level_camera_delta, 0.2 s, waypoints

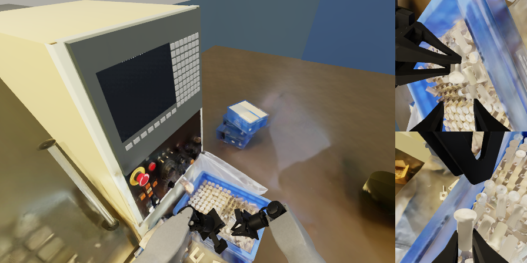R 129 862 351, -76 64 -8, -2 9 100, 14. L 73 818 354, 58 79 20, -69 61 -39, 31. Base. Camera 1049, -2 65 76, 100 3 0

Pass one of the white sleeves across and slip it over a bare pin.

R500500503501499502494 L507500504500500500501 B500500500
